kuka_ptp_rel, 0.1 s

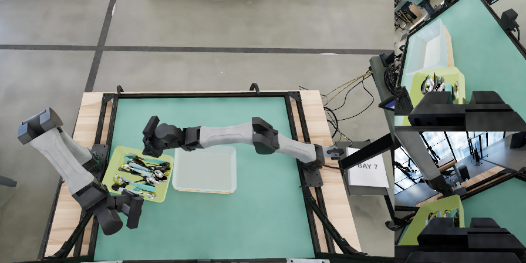R joints -9 151 132 -6 -1 23, 35 240 98, 6 90 -43, 90 -23 -36, 6. L joints -49 81 47 -36 -39 -26, -148 241 101, 16 -66 -73, -90 20 -38, 8. Camera -297 19 1019, 42 0 -91, -1 -100 -1

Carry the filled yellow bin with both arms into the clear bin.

R: PTP_REL {A1 0.01, A2 1.11, A3 5.10, A4 -4.78, A5 0.24, A6 -0.16}
R: GRIP(0.0)
L: PTP_REL {A1 -0.11, A2 -0.47, A3 2.39, A4 -2.89, A5 -0.56, A6 -0.12}
L: GRIP(0.0)
